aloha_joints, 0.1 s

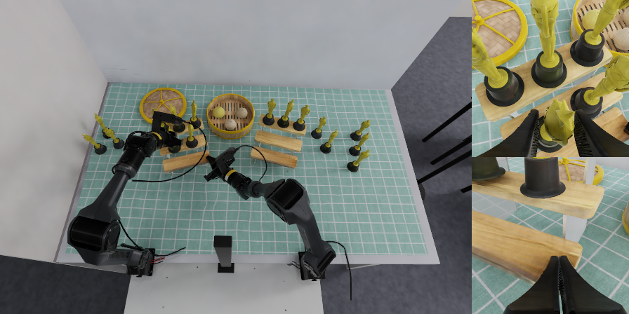R joints 44 123 -59 1 -43 1, 387 81 69, 70 65 -29, 68 -73 -1, 0. L joints -13 87 -71 -1 37 1, 412 217 210, 65 -15 -75, -21 -98 1, 29. Camera -89 -18 1022, 46 -1 -89, 2 -100 2
[-0.226, 1.518, -1.231, -0.021, 0.645, 0.013, 0.29, 0.762, 2.151, -1.026, 0.013, -0.751, 0.011, 0.00]

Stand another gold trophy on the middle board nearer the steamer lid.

[-0.231, 1.539, -1.248, -0.001, 0.617, 0.001, 0.22, 0.761, 2.171, -1.006, 0.007, -0.710, 0.021, 0.00]
